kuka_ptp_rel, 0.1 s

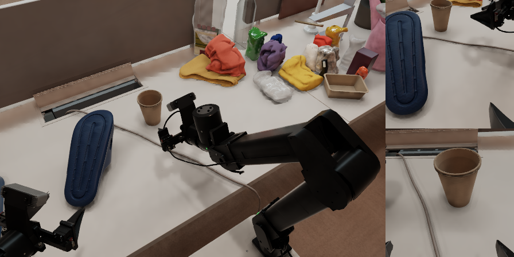R joints 6 73 26 27 -1 4, 380 -255 119, 92 12 -38, 11 -99 -6, 87. L joints -31 57 27 10 18 6, 257 73 170, 56 -76 -33, -79 -61 6, 87. Camera -123 -1 702, 58 -36 -73, -54 -84 0

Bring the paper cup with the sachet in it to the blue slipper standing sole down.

R: PTP_REL {A1 -0.47, A2 3.32, A3 0.72, A4 2.51, A5 0.04, A6 -0.50}
L: PTP_REL {A1 -1.28, A2 3.26, A3 2.20, A4 0.99, A5 1.11, A6 0.83}
